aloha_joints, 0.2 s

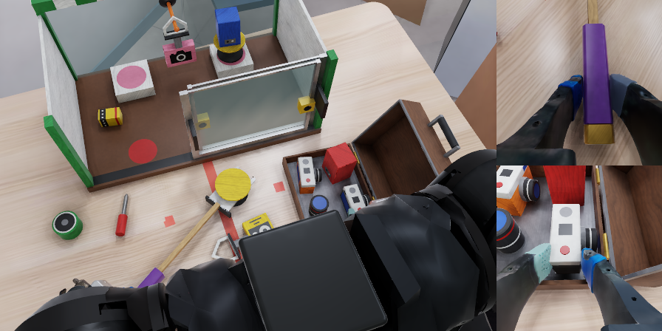R joints -36 16 -6 77 24 -8 24, 178 -226 40, 87 -11 -48, -13 -99 -1, 26. L joints 10 -47 37 59 -4 -27 -40, 170 181 24, 45 -71 -54, -84 -54 0, 20. Camera -51 66 787, 45 -16 -88, -34 -94 0
[0.175, -0.828, 0.647, 1.038, -0.063, -0.468, -0.704, 0.21, -0.623, 0.284, -0.104, 1.348, 0.422, -0.136, 0.421, 0.28]

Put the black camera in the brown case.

[0.175, -0.828, 0.647, 1.038, -0.063, -0.468, -0.704, 0.08, -0.623, 0.284, -0.104, 1.348, 0.422, -0.136, 0.421, 0.17]
